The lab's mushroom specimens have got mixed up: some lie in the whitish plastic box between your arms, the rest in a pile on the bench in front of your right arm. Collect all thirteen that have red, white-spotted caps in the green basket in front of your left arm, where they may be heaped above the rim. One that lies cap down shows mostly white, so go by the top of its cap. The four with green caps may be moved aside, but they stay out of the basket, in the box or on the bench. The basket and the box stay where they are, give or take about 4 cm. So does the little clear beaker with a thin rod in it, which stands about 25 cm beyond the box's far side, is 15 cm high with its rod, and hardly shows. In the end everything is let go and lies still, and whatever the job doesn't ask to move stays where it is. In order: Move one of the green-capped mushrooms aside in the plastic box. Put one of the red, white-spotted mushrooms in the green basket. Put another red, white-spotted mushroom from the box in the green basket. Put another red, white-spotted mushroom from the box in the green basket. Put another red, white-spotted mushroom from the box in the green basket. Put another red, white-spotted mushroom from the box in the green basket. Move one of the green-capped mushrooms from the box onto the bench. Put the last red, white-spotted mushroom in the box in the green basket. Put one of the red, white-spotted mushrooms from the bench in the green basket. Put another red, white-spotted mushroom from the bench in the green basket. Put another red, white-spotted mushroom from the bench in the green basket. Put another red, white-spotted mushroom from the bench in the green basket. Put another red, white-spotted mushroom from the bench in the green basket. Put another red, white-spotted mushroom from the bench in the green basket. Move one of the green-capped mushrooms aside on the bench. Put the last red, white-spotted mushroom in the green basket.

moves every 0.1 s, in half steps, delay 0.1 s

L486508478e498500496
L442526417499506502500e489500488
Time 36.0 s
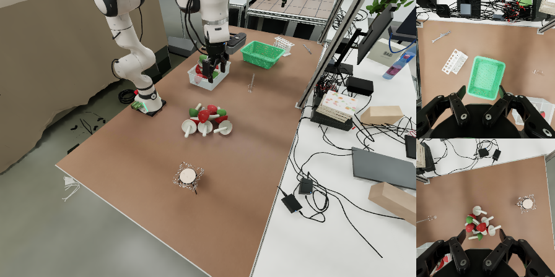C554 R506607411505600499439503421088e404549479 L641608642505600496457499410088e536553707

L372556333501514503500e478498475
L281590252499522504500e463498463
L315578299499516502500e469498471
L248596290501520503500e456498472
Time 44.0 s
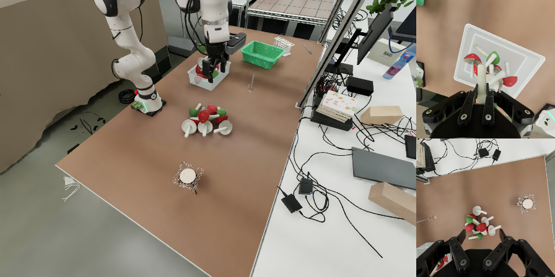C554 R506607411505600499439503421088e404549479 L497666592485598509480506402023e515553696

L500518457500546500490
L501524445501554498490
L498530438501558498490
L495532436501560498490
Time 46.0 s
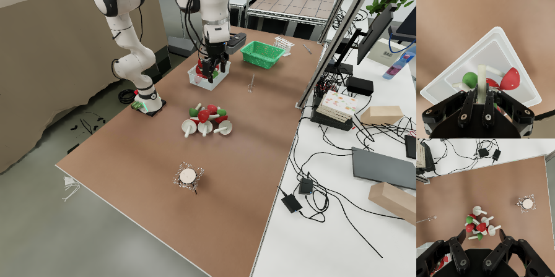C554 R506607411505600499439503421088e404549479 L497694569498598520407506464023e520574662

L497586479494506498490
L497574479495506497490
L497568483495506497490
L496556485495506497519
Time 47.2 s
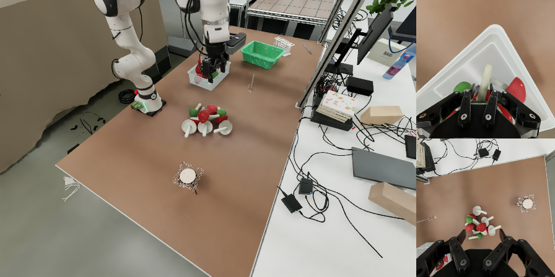C554 R506607411505600499439503421088e404549479 L497701564499598517407505465042e520578658

L507368522500502500538
L514380551494498508535
L522398575488494514526
L532434599487492515517
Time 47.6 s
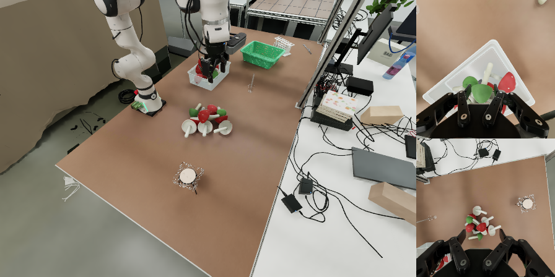C554 R506607411505600499439503421088e404549479 L498683565497599514407502463073e520570666

L540462609484492516508
L537484612482492516500
L533496607483492515500
L525500587485494512500
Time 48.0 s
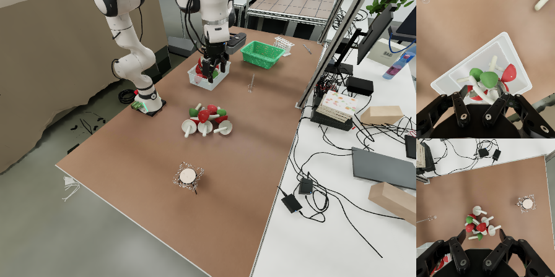C554 R506607411505600499439503421088e404549479 L504678577487599508410491458081e521560680

L520502577486494507500
L515504563486496507500
L511504556487496505500
L511504548487498505500
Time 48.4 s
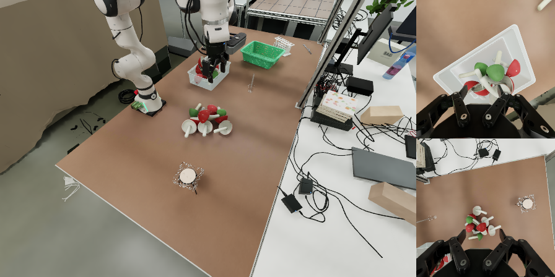C554 R506607411505600499439503421088e404549479 L507678586482598502412485455081e520555690

L509504540489498505500
L506504533491498503500
L507504529492498502500
L505504528492500502500
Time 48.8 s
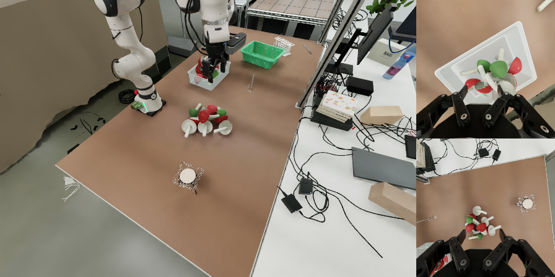C554 R506607411505600499439503421088e404549479 L509678590480598499413482453081e518553695

L506504526492500502500
L506504526492500502500
L505502521492500502500
L502502516494500501500
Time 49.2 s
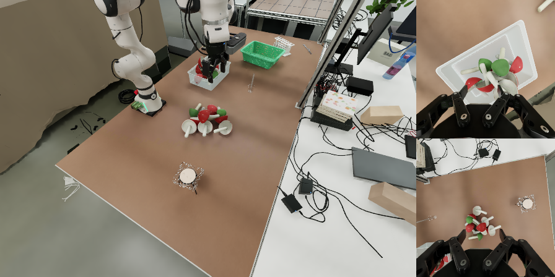C554 R506607411505600499439503421088e404549479 L510679592478598497414479453081e517553697

L500500510
L500502507
L500502507
L500502507
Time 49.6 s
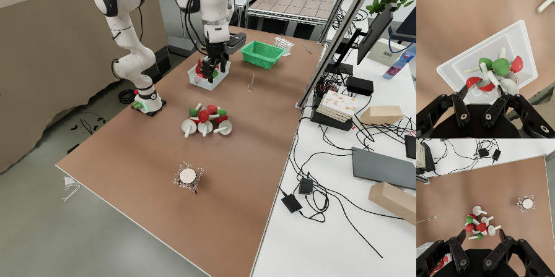C554 R506607411505600499439503421088e404549479 L510679593478597496414479453081e517552698

L500502507
L499500504
hold
hold
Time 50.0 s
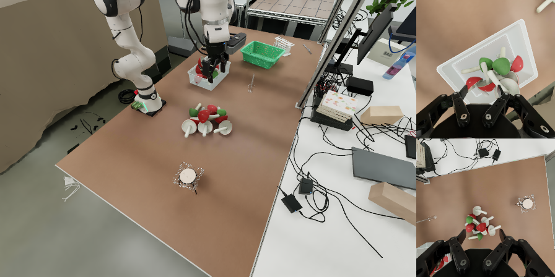C554 R506607411505600499439503421088e404549479 L510679594478597495414478454081e516552699

hold
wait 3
L491494499502492497500
L484488499505484496500
L473476496510468492500
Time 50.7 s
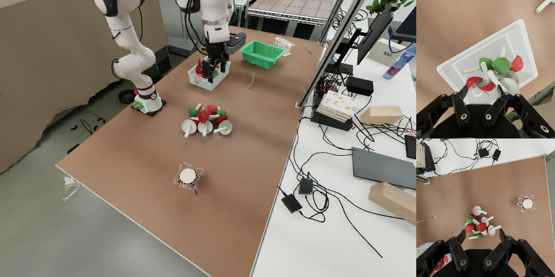C554 R506607411505600499439503421088e404549479 L509678594478597495415479452081e516552700

L466468496513458487500
L462464496516450484500
L460462495518448484500
L456464497521446483500
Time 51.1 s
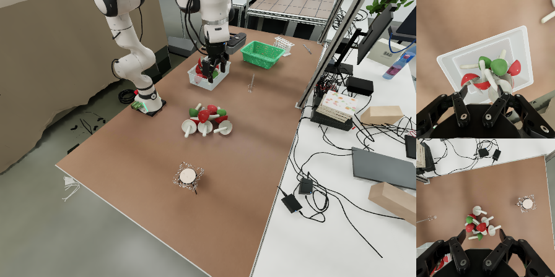C554 R506607411505600499439503421088e404549479 L504675593484599495426485435081e514551701

L457466495523444484500
L456474494523444484475
L458484491523444484475
L462500489523446484479
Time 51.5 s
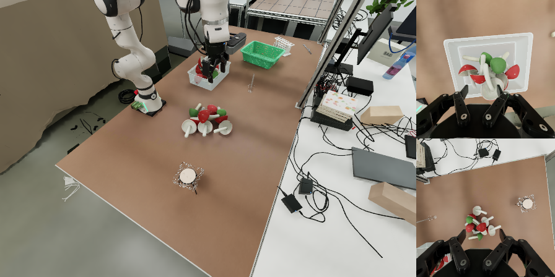C554 R506607411505600499439503421088e404549479 L497670594491600500445495417068e513552701

L467512488523446484489
L476542489518460488500
L483566489513476492500
L494576491509486494500
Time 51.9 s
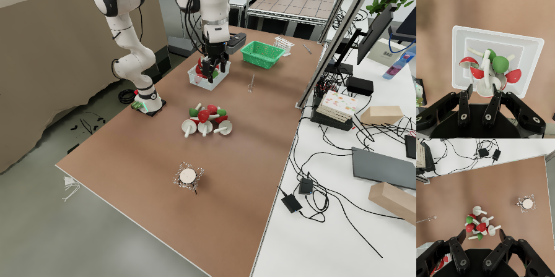C554 R506607411505600499439503421088e404549479 L492674594496600506462504408056e513553696

L499576487506490495500
L499572487503492495500
L501570488501494496500
L501566491501494496500
